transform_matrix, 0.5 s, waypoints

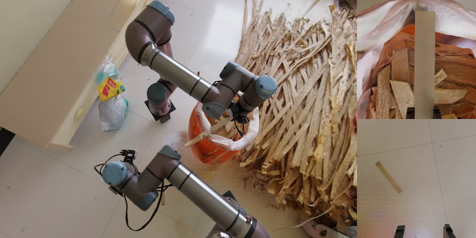R -299 66 572, 0 0 -100, -38 93 0, 46. L 244 37 611, -14 -2 -99, -1 100 -1, 23. Camera -113 -28 1490, 14 22 -97, 85 -53 0
right matrix: -0.926 -0.379 -0.001 -0.299 -0.379 0.926 -0.002 0.066 0.002 -0.002 -1.000 0.572; gripper: 0.046
left matrix: -0.990 -0.010 -0.139 0.244 -0.008 1.000 -0.015 0.037 0.139 -0.014 -0.990 0.611; gripper: 0.023

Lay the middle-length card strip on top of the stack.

right matrix: -0.926 -0.379 -0.001 -0.299 -0.379 0.926 -0.003 0.066 0.002 -0.002 -1.000 0.572
left matrix: -0.990 -0.009 -0.141 0.243 -0.007 1.000 -0.013 0.037 0.141 -0.012 -0.990 0.604; gripper: 0.000
